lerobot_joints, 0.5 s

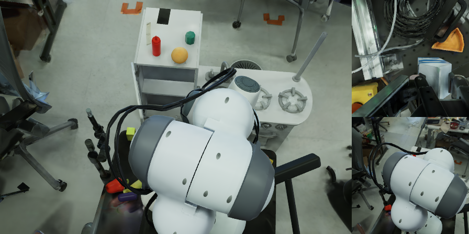R joints -13 -17 -1 -171 5 141 9, 251 -53 24, -20 11 -97, 44 90 1, 29. Camera -190 7 1106, 45 8 -89, 17 -98 0
{"j1.pos": -13.3, "j2.pos": -17.3, "j3.pos": -1.1, "j4.pos": -171.2, "j5.pos": 4.6, "j6.pos": 141.1, "j7.pos": 8.6, "grip.pos": 33}

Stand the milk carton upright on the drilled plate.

{"j1.pos": -14.3, "j2.pos": -0.2, "j3.pos": -2.2, "j4.pos": -171.6, "j5.pos": 1.6, "j6.pos": 159.0, "j7.pos": 3.3, "grip.pos": 0}
